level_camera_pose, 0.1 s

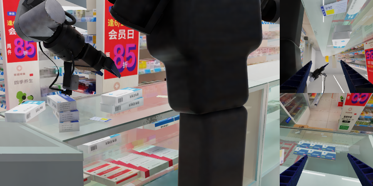R 343 87 1511, -68 55 49, 58 -1 82, 103. L -95 155 997, 54 61 58, -75 2 66, 77. Camera 297, 0 21 98, 100 0 0
R586522628432555549558499582103 L476539499554561558425502566077

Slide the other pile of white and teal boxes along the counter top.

L478540517557567547436500577086
